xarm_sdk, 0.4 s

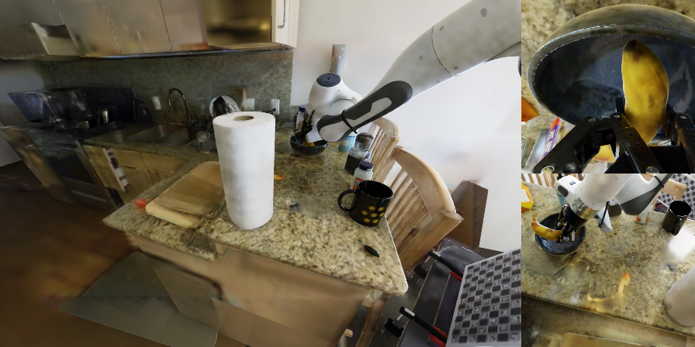R 778 -113 63, 46 -38 -80, 48 87 -14, 39. Camera 280 559 378, 67 -52 -53, -63 -78 -2
arm.set_servo_cartesian([778.4, -113.3, 62.7, -170.5, 35.4, 156.5])
arm.set_gripper_position(383)

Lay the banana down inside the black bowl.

arm.set_servo_cartesian([776.0, -116.2, 49.1, -170.4, 35.8, 156.1])
arm.set_gripper_position(508)
